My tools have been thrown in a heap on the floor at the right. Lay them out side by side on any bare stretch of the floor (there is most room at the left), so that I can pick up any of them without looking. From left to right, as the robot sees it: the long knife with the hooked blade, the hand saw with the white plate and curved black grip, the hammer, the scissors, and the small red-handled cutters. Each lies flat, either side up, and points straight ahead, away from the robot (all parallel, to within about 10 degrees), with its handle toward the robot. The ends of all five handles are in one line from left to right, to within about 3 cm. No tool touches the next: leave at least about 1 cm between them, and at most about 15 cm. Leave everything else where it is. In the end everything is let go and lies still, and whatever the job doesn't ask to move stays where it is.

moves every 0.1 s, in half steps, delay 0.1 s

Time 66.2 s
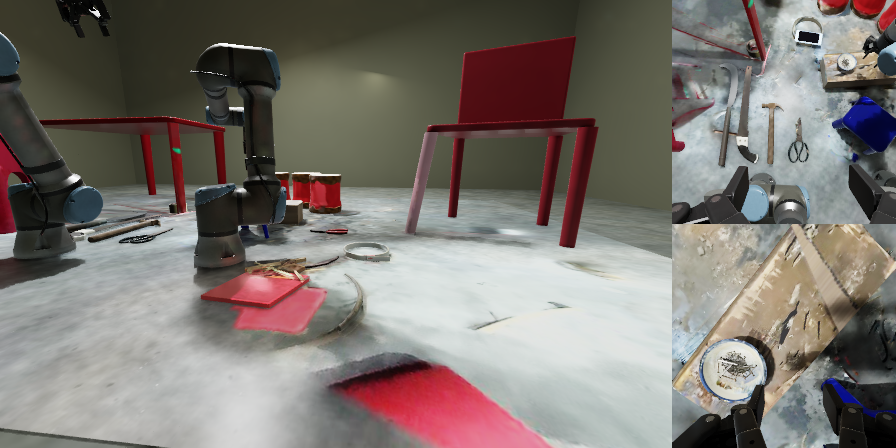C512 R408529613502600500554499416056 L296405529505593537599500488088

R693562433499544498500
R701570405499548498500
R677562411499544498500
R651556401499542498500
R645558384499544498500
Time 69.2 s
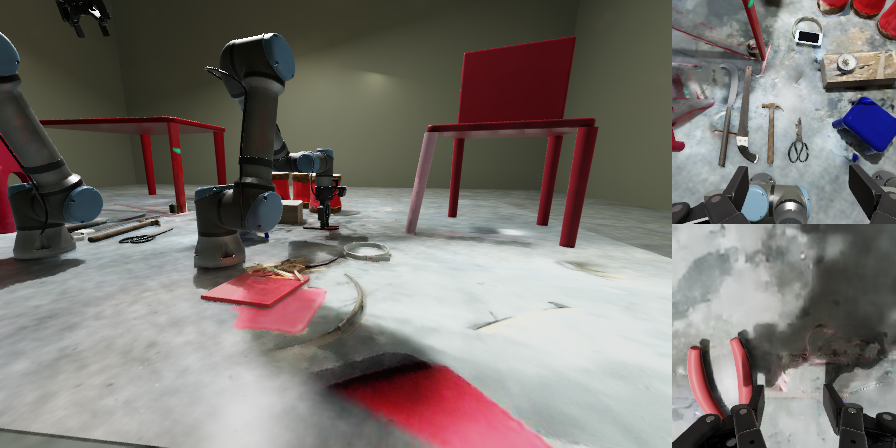C512 R488575559502600497480497402056 L296405529505593537599500488088

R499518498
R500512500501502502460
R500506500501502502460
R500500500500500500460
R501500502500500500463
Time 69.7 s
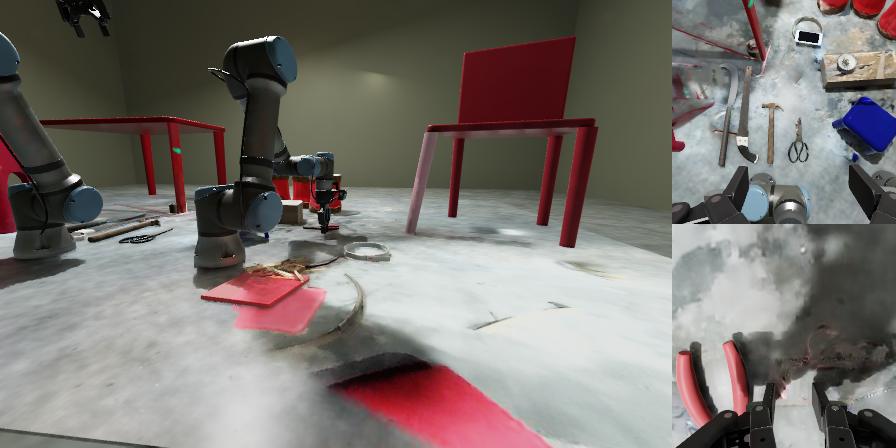C512 R488578558502600497479497402020 L296405529505593537599500488088

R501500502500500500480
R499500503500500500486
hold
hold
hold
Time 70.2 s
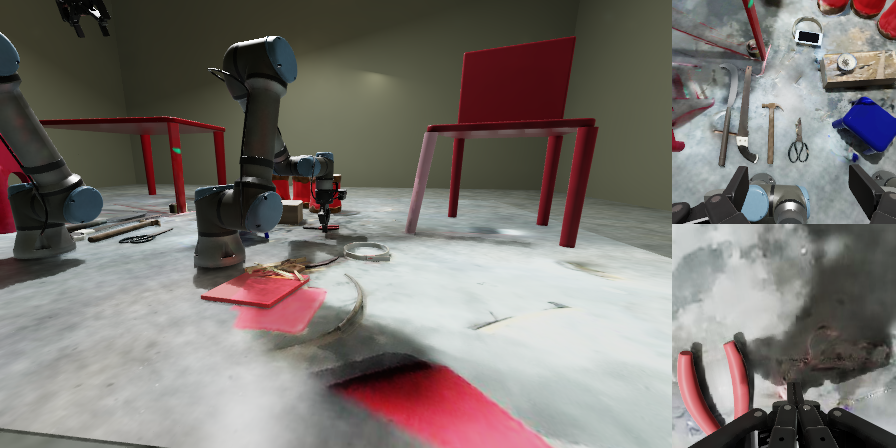C512 R488578559502600497479497402000 L296405529505593537599500488088

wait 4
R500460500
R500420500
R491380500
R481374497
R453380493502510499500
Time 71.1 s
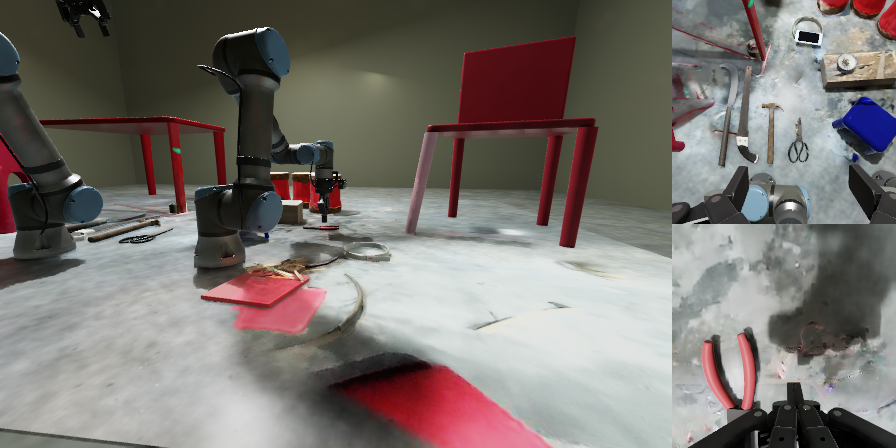C512 R487563558502600496479497402000 L296405529505593537599500488088

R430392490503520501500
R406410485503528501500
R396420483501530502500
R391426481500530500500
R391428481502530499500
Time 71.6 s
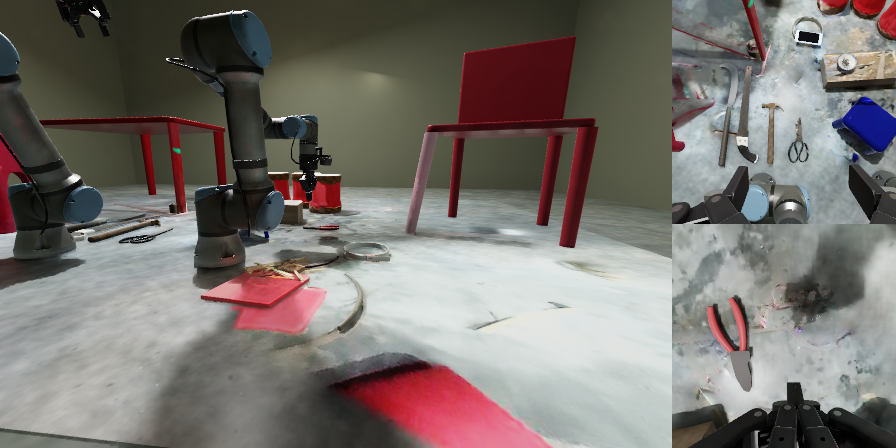C512 R466539555501600497460498408000 L296405529505593537599500488088

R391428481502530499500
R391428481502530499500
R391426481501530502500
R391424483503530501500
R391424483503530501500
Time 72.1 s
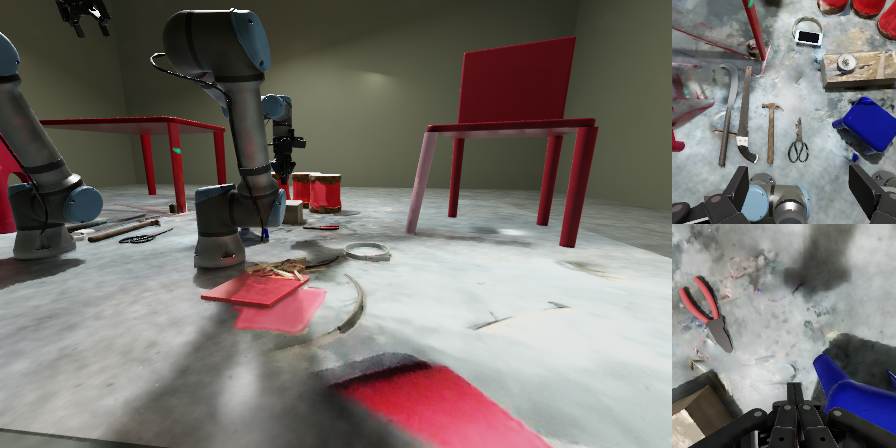C512 R444525551501600498442499419000 L296405529505593537599500488088

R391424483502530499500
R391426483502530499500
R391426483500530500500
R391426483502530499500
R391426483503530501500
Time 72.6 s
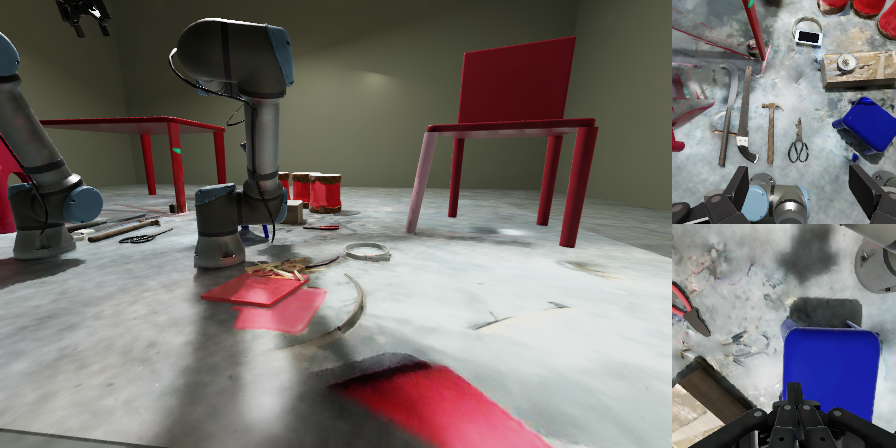C512 R417506547500600498423499437000 L296405529505593537599500488088

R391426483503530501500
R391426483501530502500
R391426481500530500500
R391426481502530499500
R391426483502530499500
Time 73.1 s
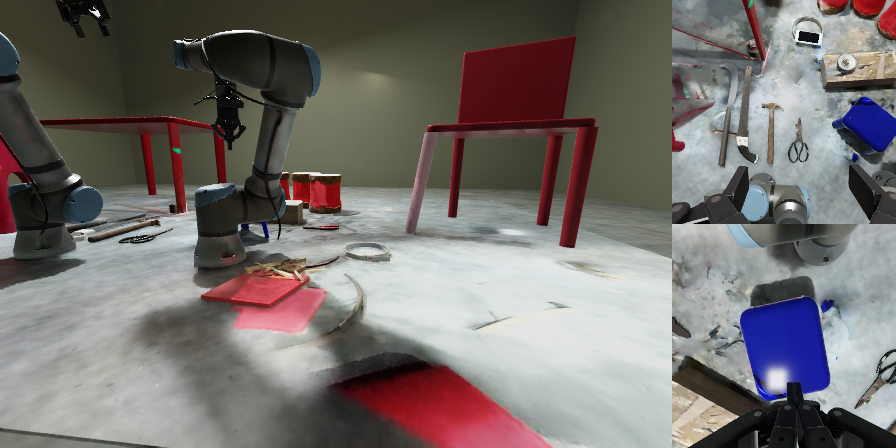C512 R392489543500600500410500457000 L296405529505593537599500488088

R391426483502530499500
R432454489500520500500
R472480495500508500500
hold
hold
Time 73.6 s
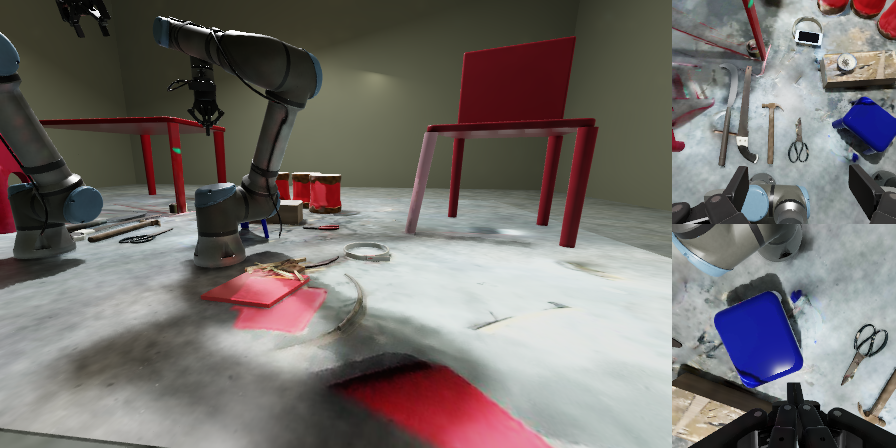C512 R378480541500600500405500469000 L296405529505593537599500488088

hold
R511506504500498500514
R520512506500494500514
R528516509500492500513
R528516509500492500500
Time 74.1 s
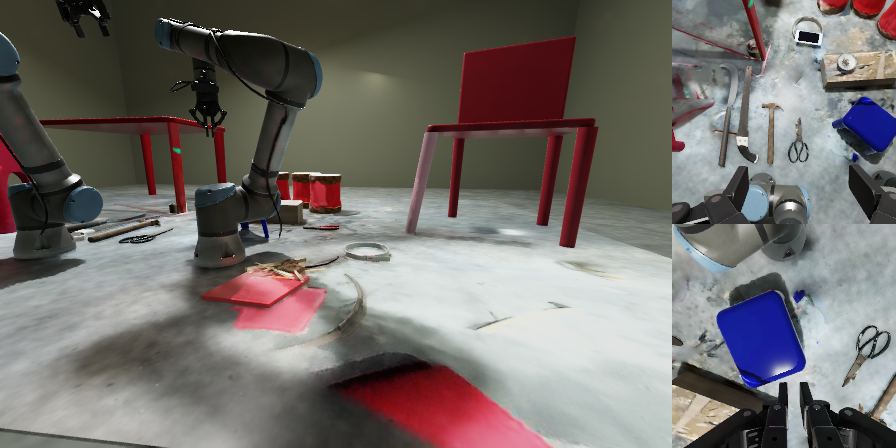C512 R381482542500600500406500466014 L296405529505593537599500488088

R528514509500492500500
R528516509500492500500
R528514509500492500500
R523512507500494500500
R523512507500494500515
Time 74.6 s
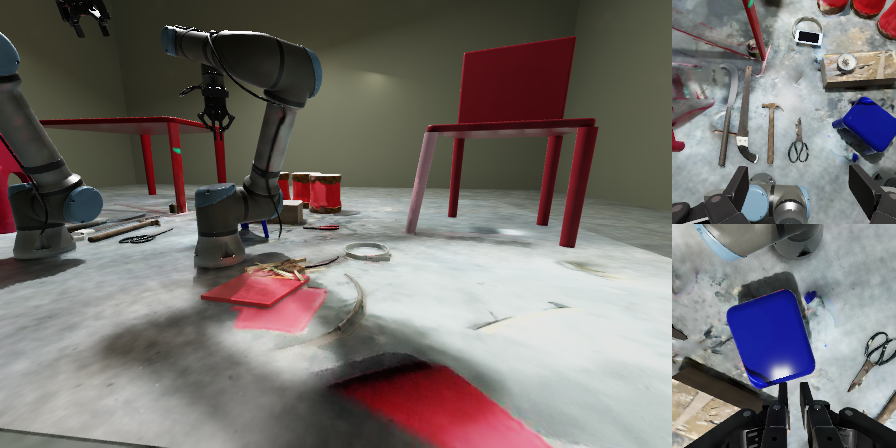C512 R387485544500600500408501461014 L296405529505593537599500488088

R523514507500492500515
R528516509500492500513
R528516509500492500500
R528516509498492501500
R528516509498492501500
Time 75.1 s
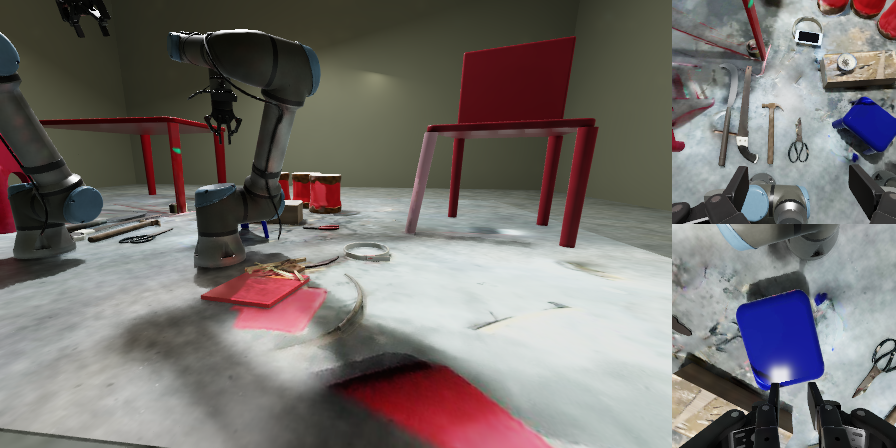C512 R393488546500600500410500456029 L296405529505593537599500488088

R528514509500492500500
R528516509500492500500
R519512507500494500500
R519512507500494500515
R521512508500494500515
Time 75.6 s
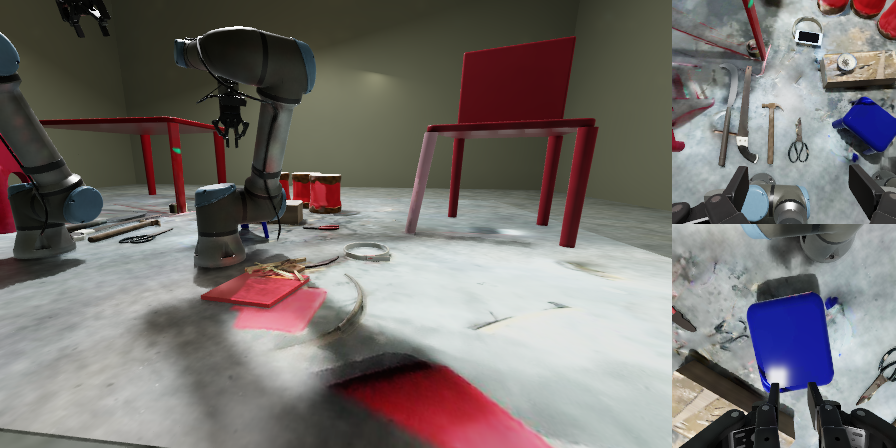C512 R398491548500600500413500451029 L296405529505593537599500488088

R528516509499492498514
R528518509499492498500
R528518509500492500500
R529518511500492500500
R528516509500492500500
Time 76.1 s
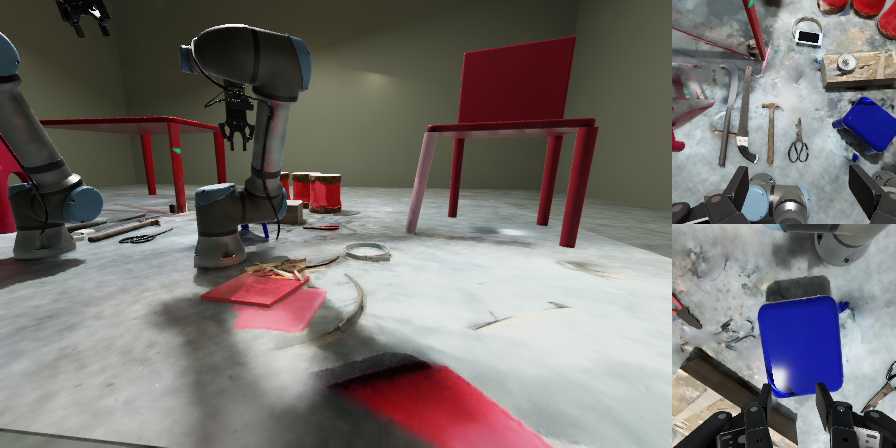C512 R404494550501600500416500446044 L296405529505593537599500488088

R526518510500490500500
R520512506500494500500
R519514507500494500514
R520514506500494500514
R526520508500492500512
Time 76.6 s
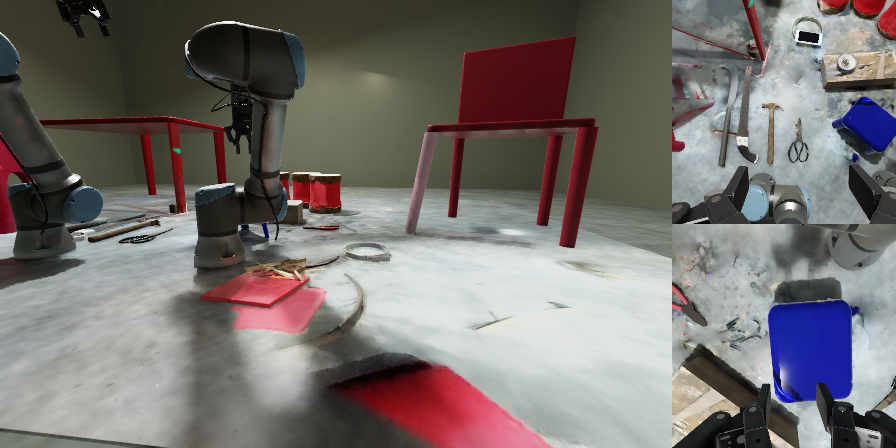C512 R410497552500600500420500440058 L296405529505593537599500488088

R526518508500492500500
R526520508497492499500
R528520509498492501500
R528520509500492500500
R526518508500492500500
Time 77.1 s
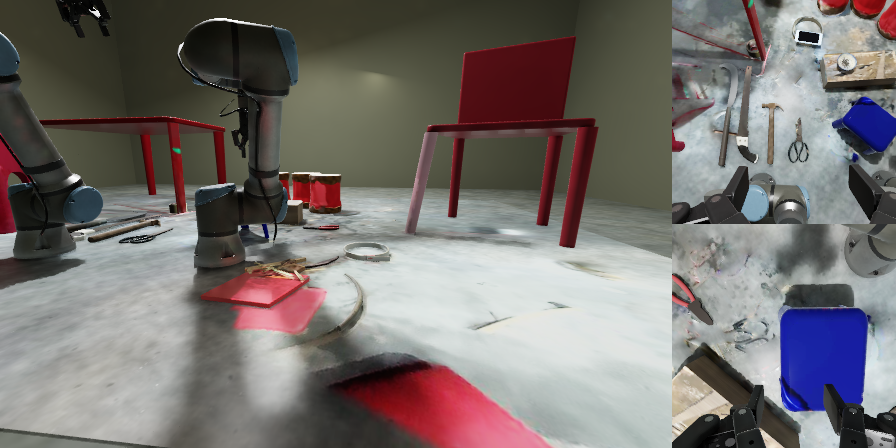C512 R415501554500600499423500436057 L296405529505593537599500488088

R518512505499494498500
R518514505500494500500
R520518506500494500500
R526522508500492500500
R526522508500492500500
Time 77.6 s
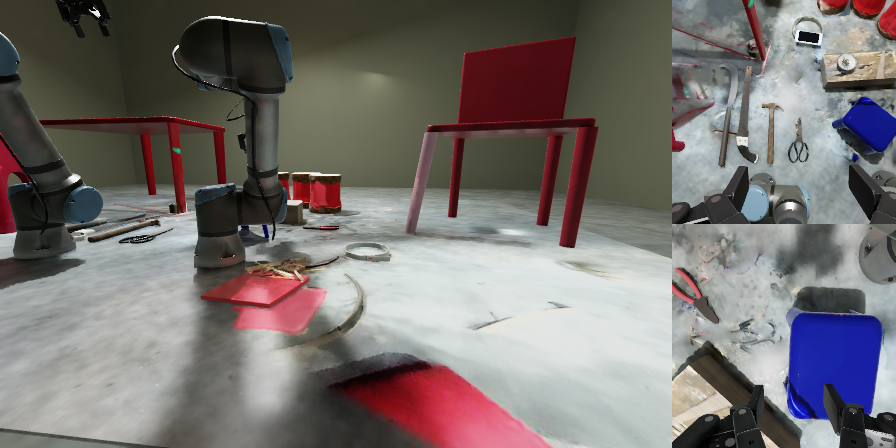C512 R420505555501600499427500432057 L296405529505593537599500488088

R526520508500492500500
R526522508500492500500
R524520509499492498500
R526522508500492500500
R519514507
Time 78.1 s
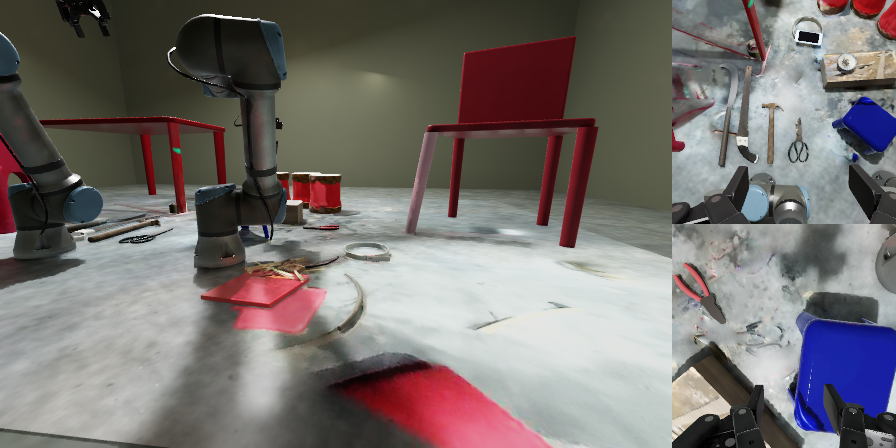C512 R425509557501600500431500427057 L296405529505593537599500488088

R518516505500494500500
R518518505500492500500
R525524506500492500500
R526524508498492501500
R524522509497492499500
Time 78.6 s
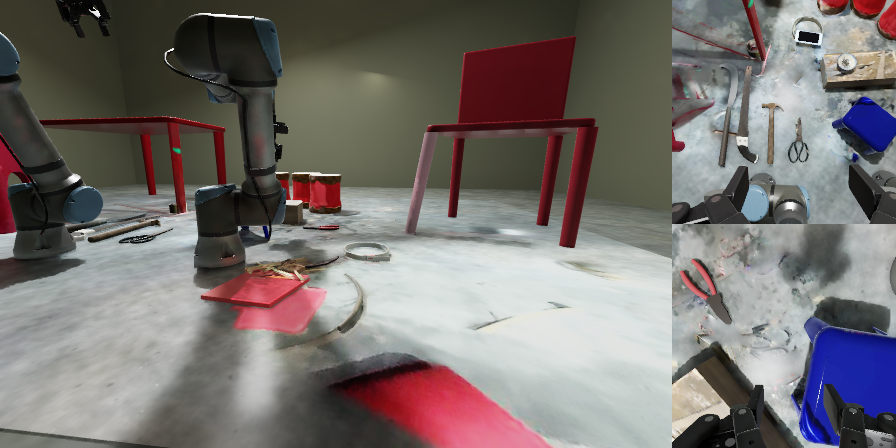C512 R430513559501600500436500424057 L296405529505593537599500488088

R523522507500492500500
R523522507500492500500
R525524506500492500500
R516516506500494500500
R516516506500494500500
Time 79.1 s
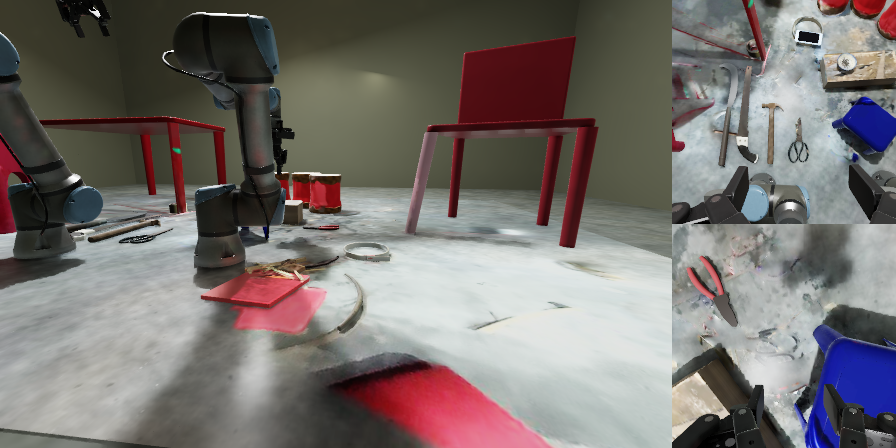C512 R436518561501600499441500419057 L296405529505593537599500488088

R518518505500494500500
R525524506499492498500
R523524507500492500500
R523524507500492500500
R523524507500492500500
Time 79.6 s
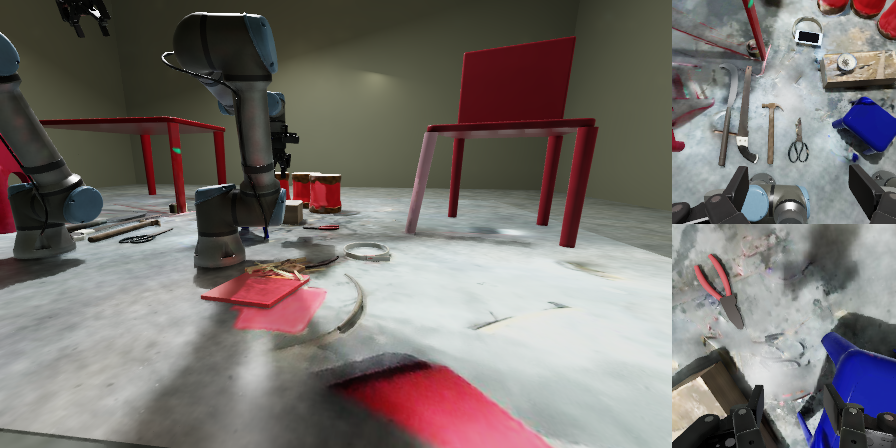C512 R440522562501600499445500416057 L296405529505593537599500488088

R523524507500492500500
R523524507499492498500
R517518503
R517518503500494500500
R520518506500494500500
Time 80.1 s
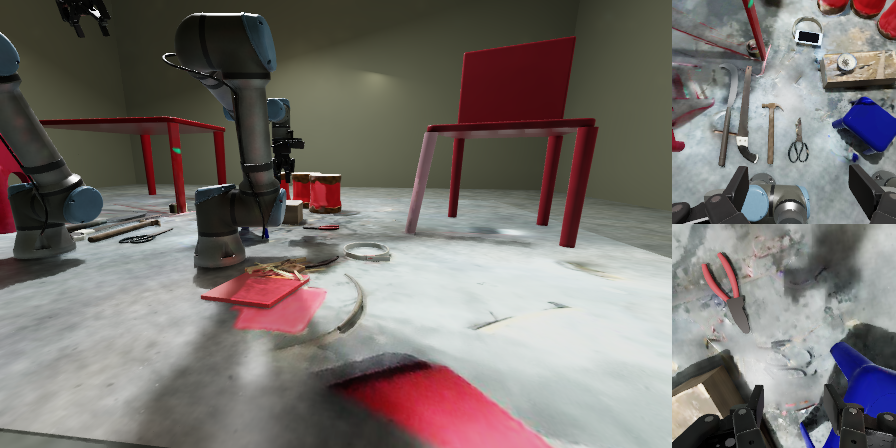C512 R445527564502600499450500413057 L296405529505593537599500488088

R523524507498492501500
R523524507498492501500
R523524507500490500500
R523522507500492500500
R523524507500492500500
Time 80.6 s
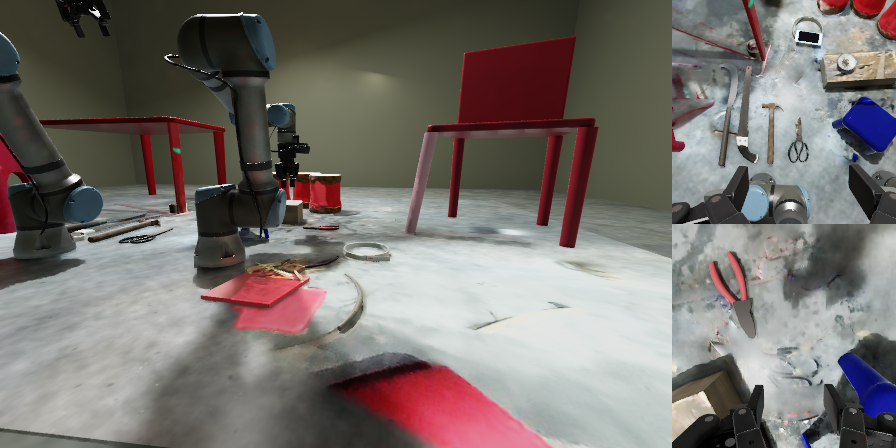C512 R450532566502600499456500410057 L296405529505593537599500488088

R525524506500492500500
R516516506500494500500
R515516504499494498500
R518518505500494500500
R524522509500492500500
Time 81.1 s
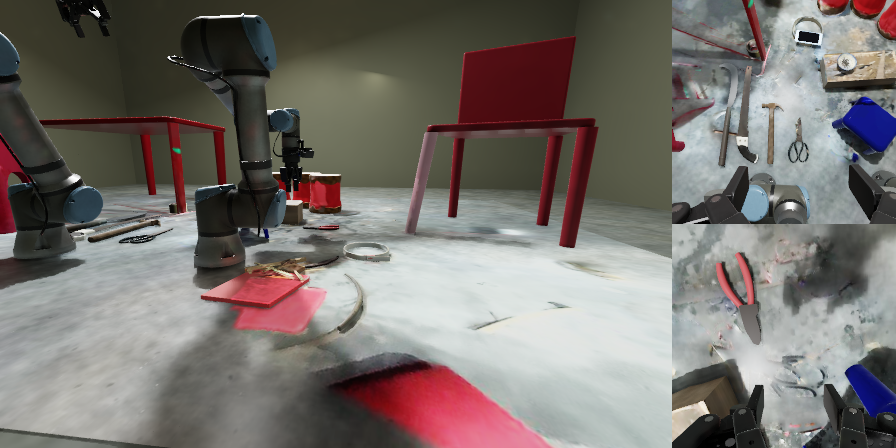C512 R454536567502600499461500408057 L296405529505593537599500488088

R525524506500492500500
R523524507500492500500
R524522509500492500500
R523524507500492500500
R523522507500492500500
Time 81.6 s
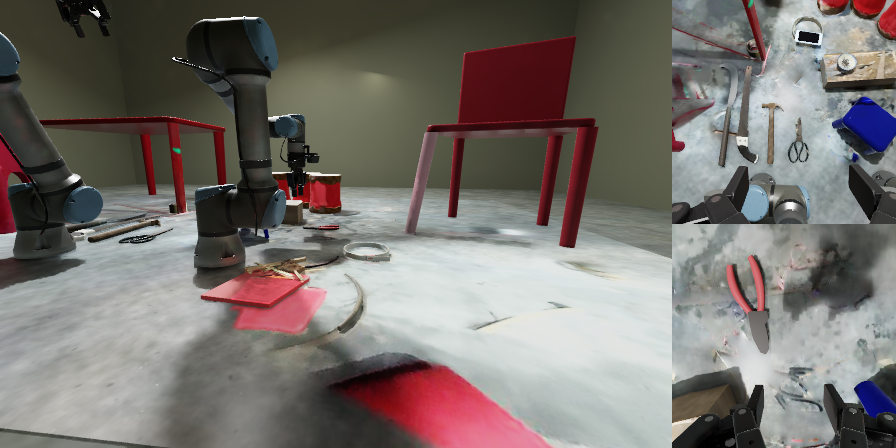C512 R459542569502600499467500406057 L296405529505593537599500488088

R518516505500494500500
R517518503499494498500
R517518508500494500500
R523522507500492500500
R523522507500492500500
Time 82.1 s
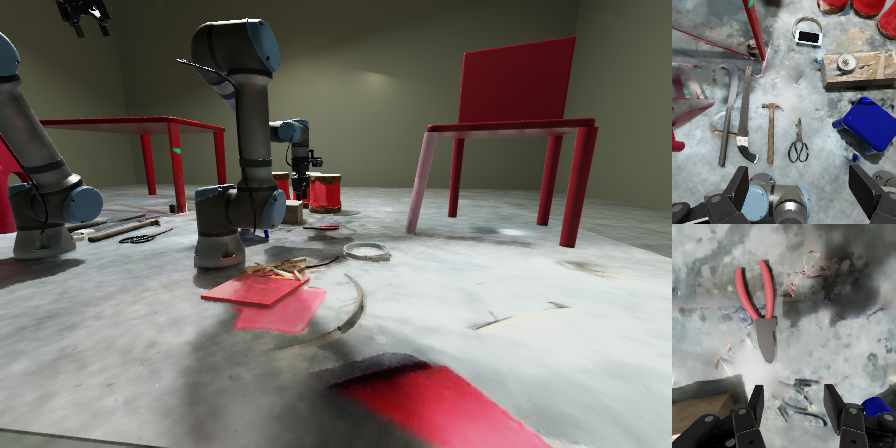C512 R463546570502600499472500404057 L296405529505593537599500488088

R524522509500492500500
R524522509500492500500
R524524509500492500500
R523520507500492500500
R518516505500494500500
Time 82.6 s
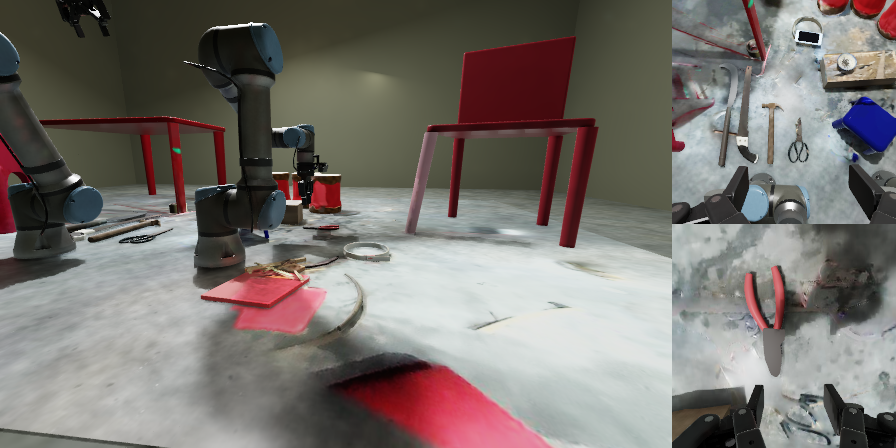C512 R468551572502600499478500403057 L296405529505593537599500488088

R516514506500494500500
R514514507
R516516506499494498500
R516514506
R516514506500494500500
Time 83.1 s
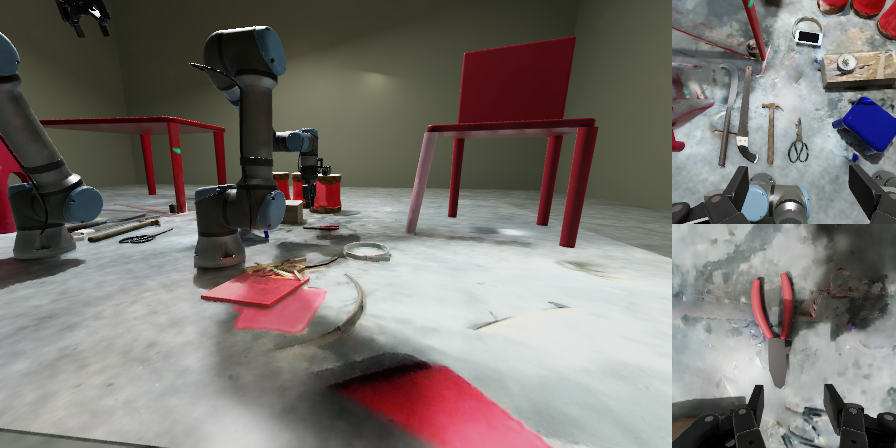C512 R472554574503600499482500402057 L296405529505593537599500488088

R515512504
R511510504500494500500
R509508505
R511508504
R511508504500498500500
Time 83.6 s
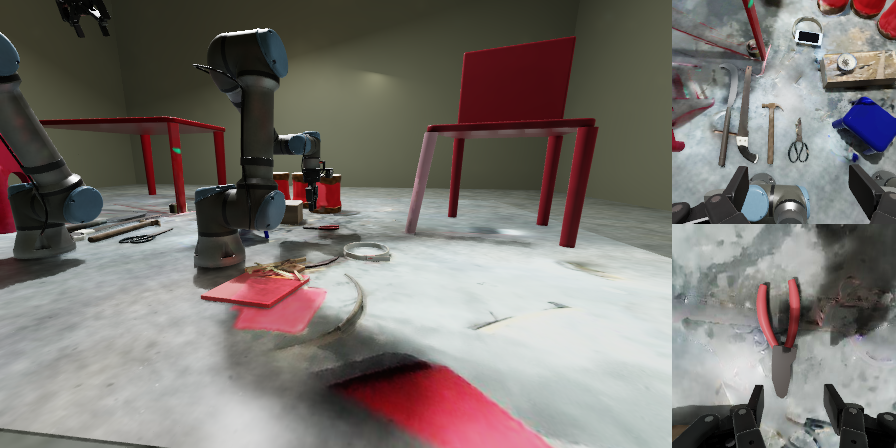C512 R474557574503600499485499401057 L296405529505593537599500488088

R508508503
R506506504500496500500
R505506502
R507504501
R505504502
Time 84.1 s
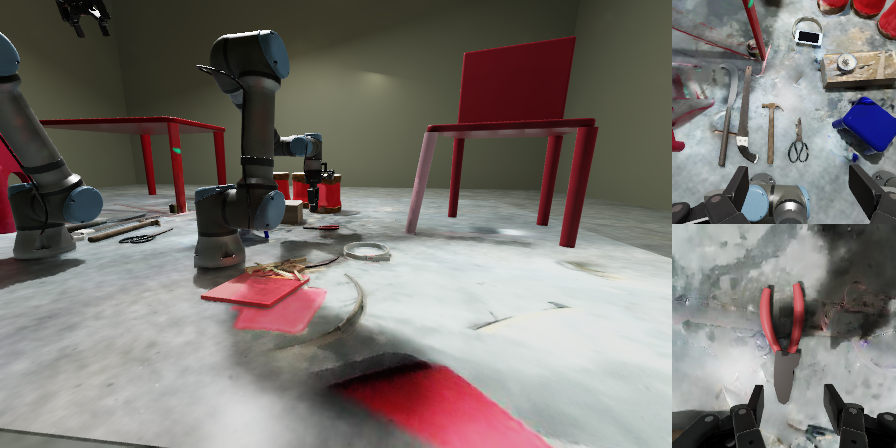C512 R476558575503600499487499401057 L296405529505593537599500488088

R505504502
R505504502500498500500
R505504502
R505504502
R503504503502498499500
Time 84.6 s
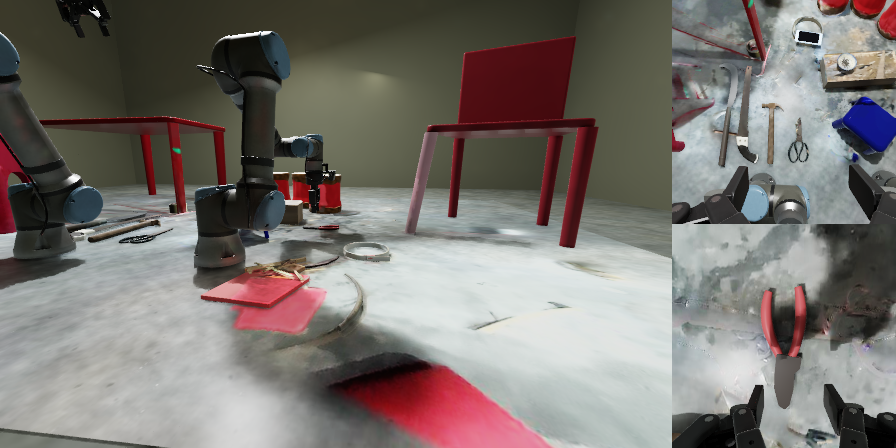C512 R477559575503600499488499401057 L296405529505593537599500488088

R505504502
R503504501
R504504500
R505504502500498500500
R505504502
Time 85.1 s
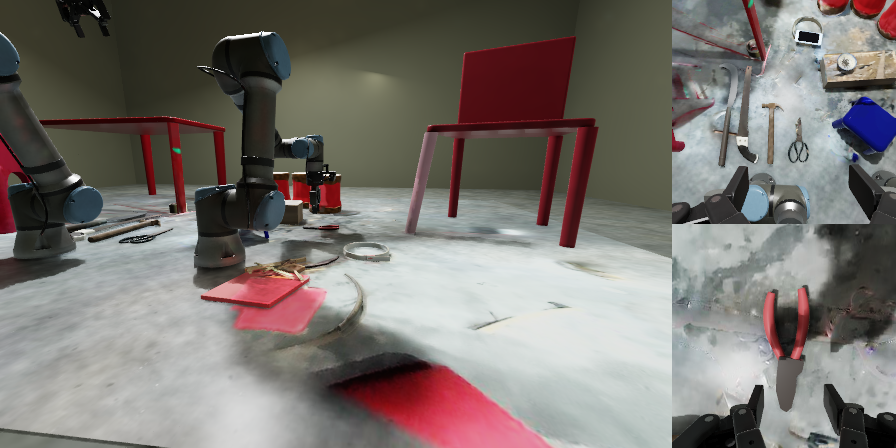C512 R478560575503600500489500401057 L296405529505593537599500488088

R503502503
hold
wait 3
R500512500497500499495
R500524500497500499495
R500534500497500497495
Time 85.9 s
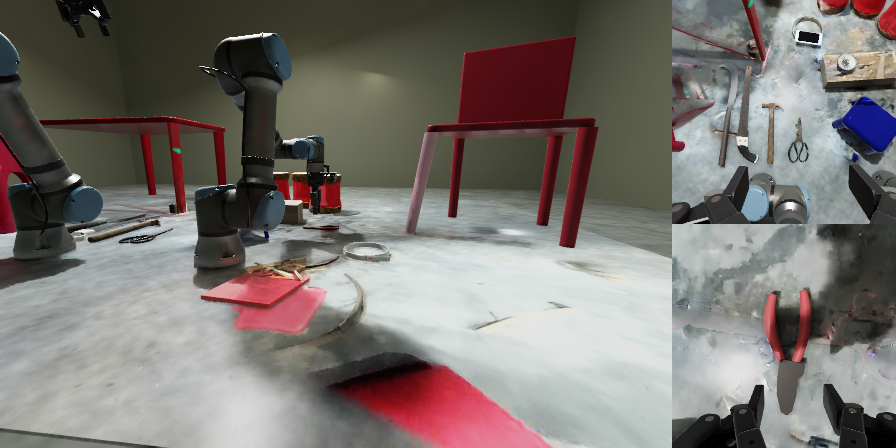C512 R478562576503600499490499401052 L296405529505593537599500488088

R499534498
R498534496
R498534496497502499500
R497526499
R497526499
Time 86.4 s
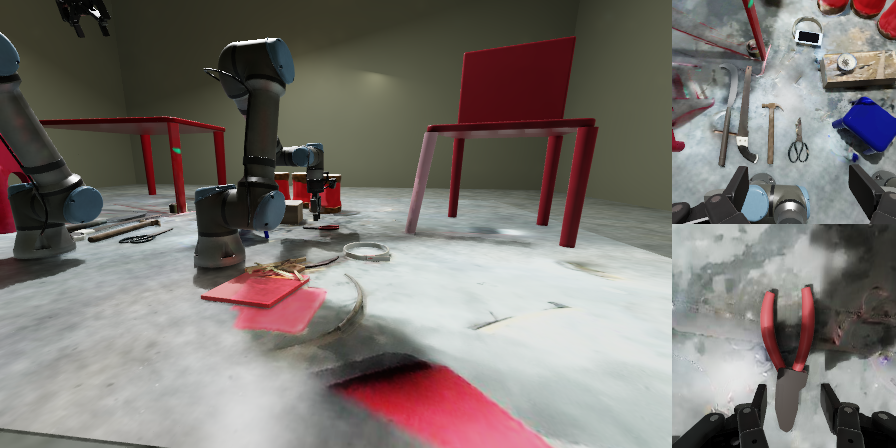C512 R478569576504600498489498401052 L296405529505593537599500488088

R499528498
R501536497
R501536497
R501526497
R500518496
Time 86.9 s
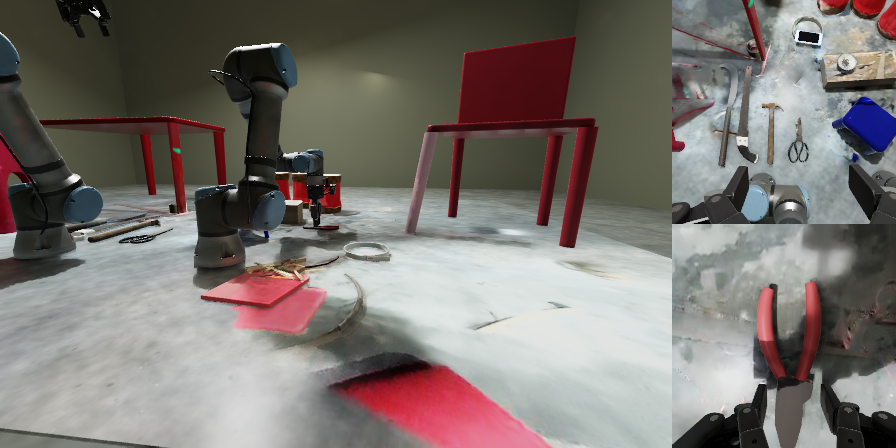C512 R479575576505600497489498401052 L296405529505593537599500488088

R501514497
R499512498499500498460
R499506498499500498460
R499502498500500500460
R499500498500500500463
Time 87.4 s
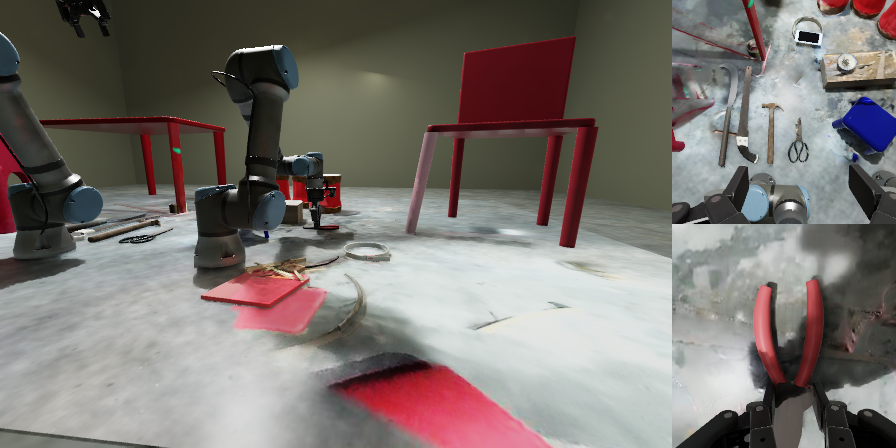C512 R479577576505600497489498401037 L296405529505593537599500488088

R499500498500500500463
R499500498500500500463
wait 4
R499462498
R499422498
R492382501
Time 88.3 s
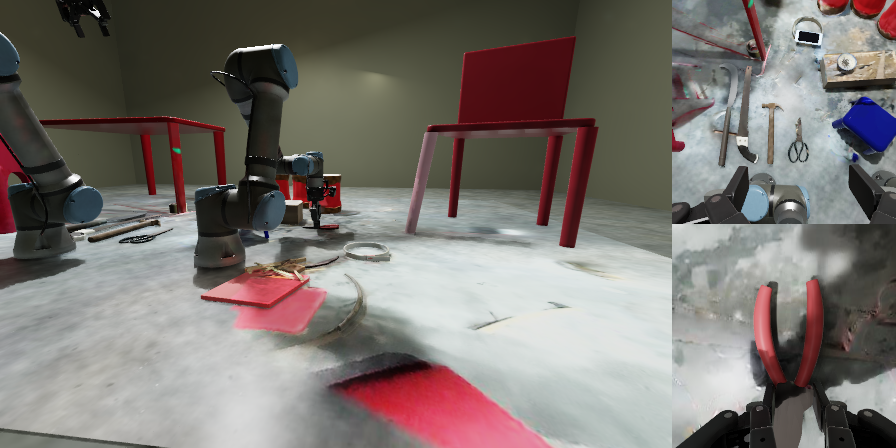C512 R479574575505600497489498401037 L296405529505593537599500488088

R483374501
R456382500500514500490
R436396500500528500490
R413414497501542502490
R406422496503544501490
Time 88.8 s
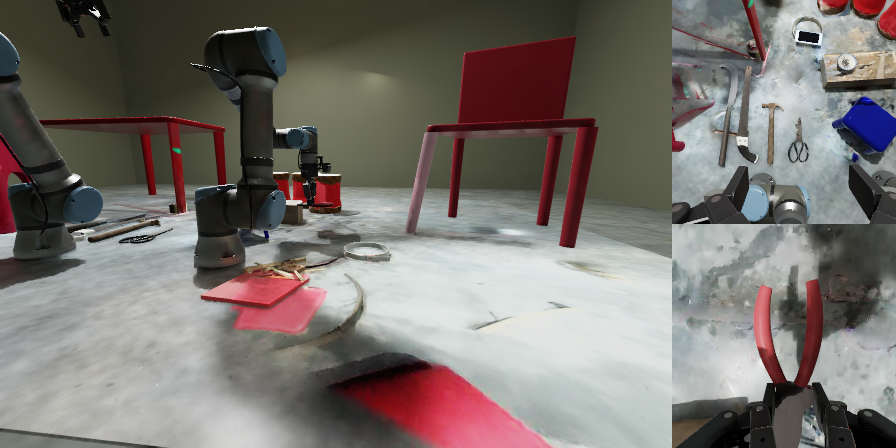C512 R468547574504600496475497403037 L296405529505593537599500488088

R398430493503544501490
R398432493502544499490
R398432493501544502490
R398432493503544501490
R399430495503544501490
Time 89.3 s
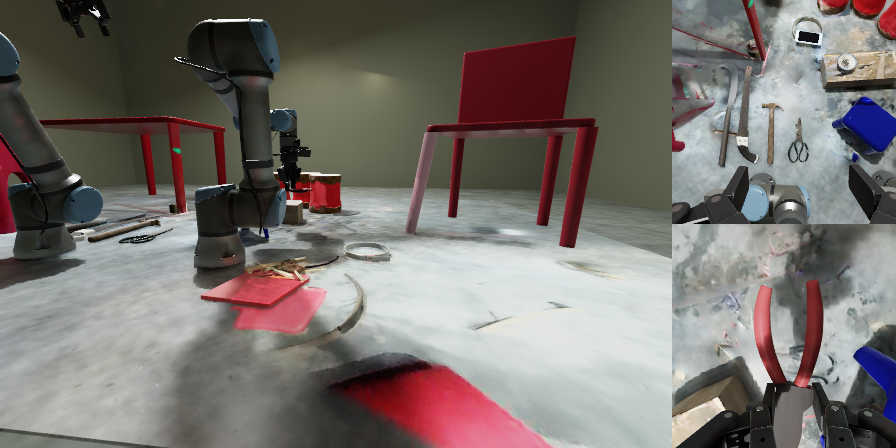C512 R445532573502600496443498418037 L296405529505593537599500488088

R397430496502544499490
R399430495503544501490
R398430493503544501490
R398430493503544501490
R399430495502544499490
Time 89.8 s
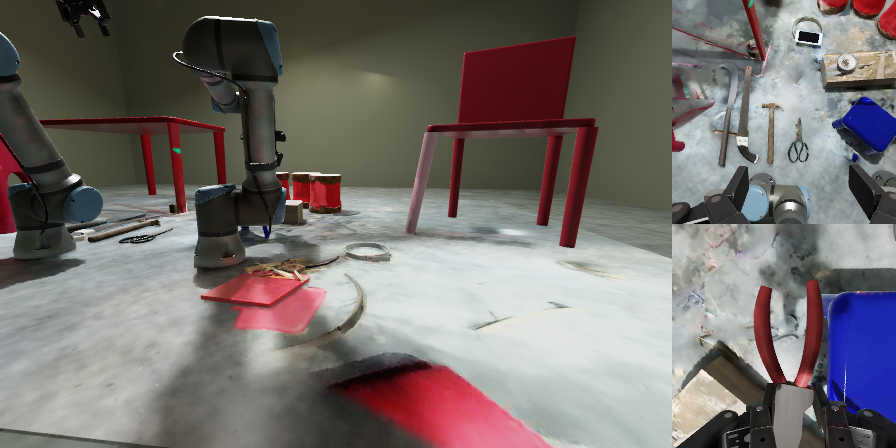C512 R422516571500600497418499442037 L296405529505593537599500488088

R399430495502544499490
R399430495503544501490
R396430494503544501490
R398432493503544501490
R398430493502544499490
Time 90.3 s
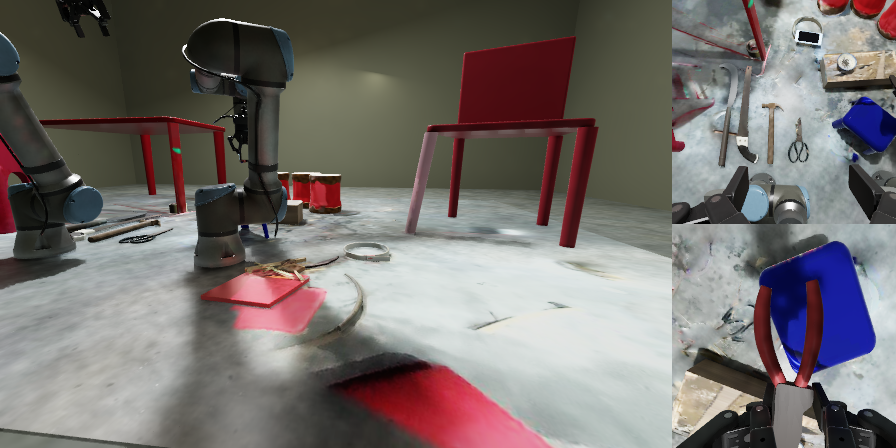C512 R402503570500600499404499471037 L296405529505593537599500488088

R400430492502544499490
R435456496502528499490
R471482500502512499490
hold
hold
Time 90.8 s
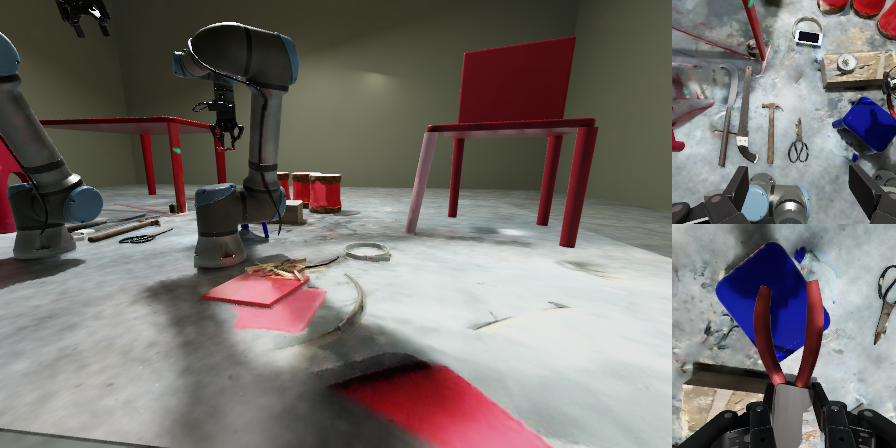C512 R387492569500600500400500493037 L296405529505593537599500488088

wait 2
R489510500
R459540505500504500490
R417586505498508501490
R378632496497510499490
R353666476497512499490
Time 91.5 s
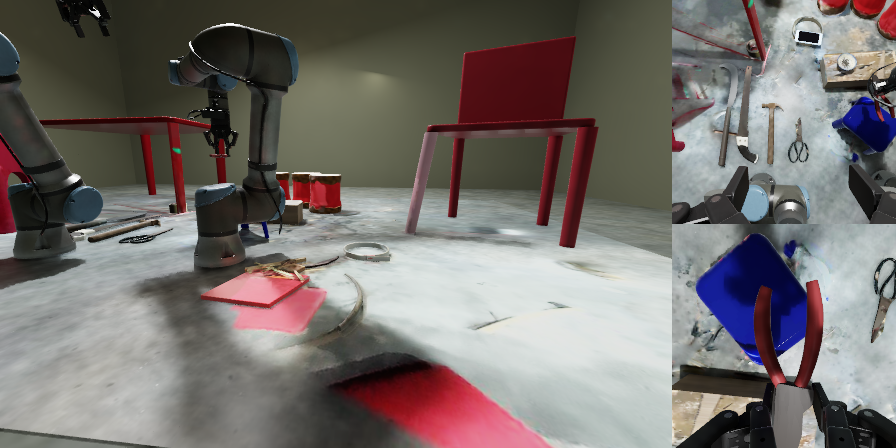C512 R377502569500600500400500496037 L296405529505593537599500488088

R344688450499514498490
R351698422499516498490
R371698398501516497490
R398686386501514497490
R430666383501514497490
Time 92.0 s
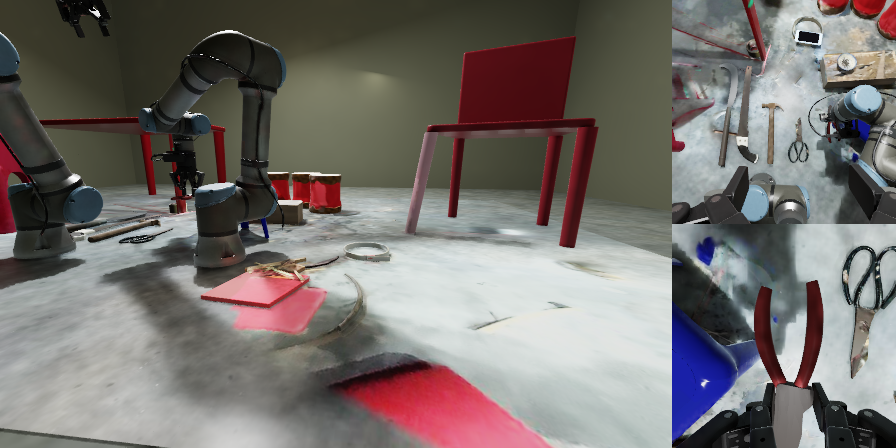C512 R345545554501600499400501507037 L296405529505593537599500488088

R456634393501512497490
R477600414501510497490
R489560446
R498528477
R499506494
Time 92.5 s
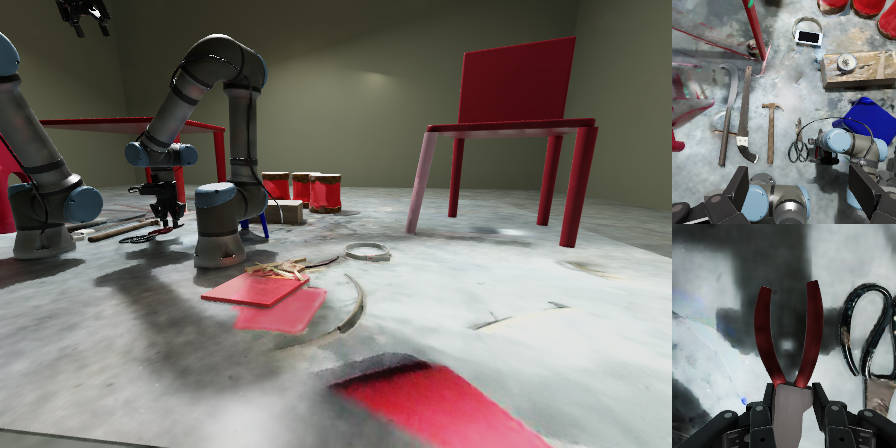C512 R337570534503600500401503514037 L296405529505593537599500488088

hold
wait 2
R500512500
R500524500
R500534500
R500532500
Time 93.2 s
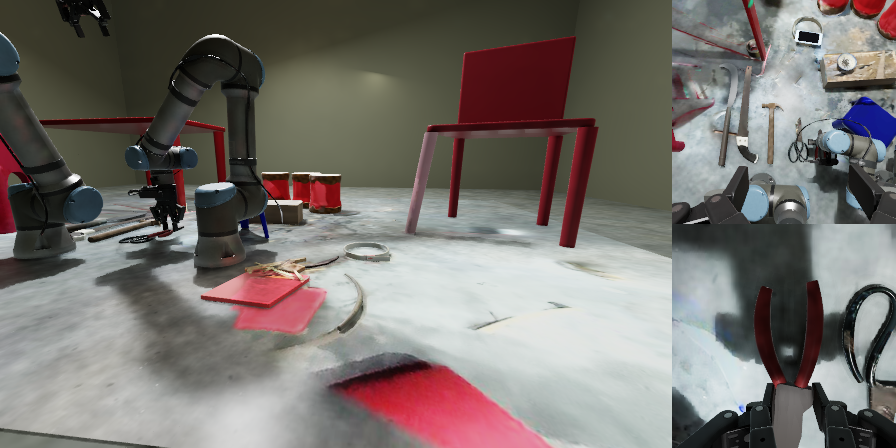C512 R337572534503600500401503514037 L296405529505593537599500488088

R500526500
R502518499
R502510499498502501514
R502504499498502501513
R500502500500502500513
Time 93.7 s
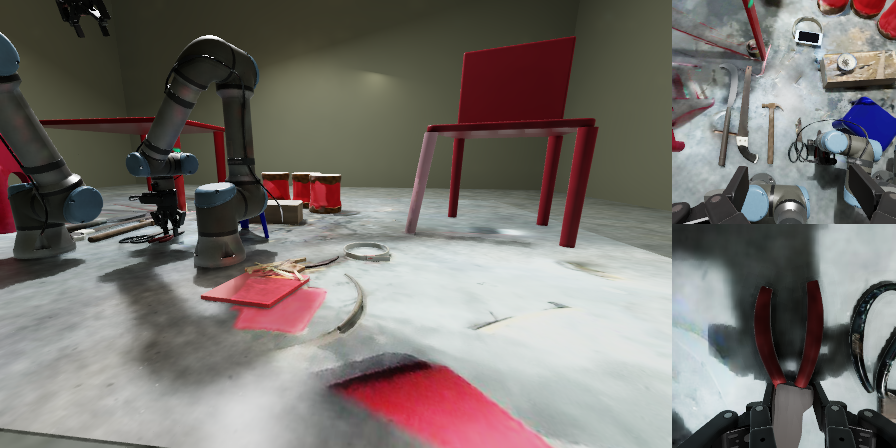C512 R337577534502600500401502515040 L296405529505593537599500488088

R501500502500500500507
hold
hold
hold
hold
